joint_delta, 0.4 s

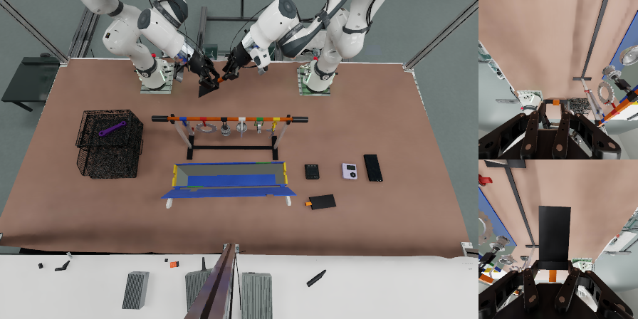R joints 69 -25 -12 -150 32 153 120, 256 -77 322, 1 58 -81, -100 0 -1, 67. L joints -80 -10 17 -130 -31 149 -130, 249 -38 365, -3 -58 -81, 100 -2 -2, 39. Camera 868 27 1050, -31 0 -95, -1 100 0

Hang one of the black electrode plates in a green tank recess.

R500500500500500500500460 L491540499510483539510501
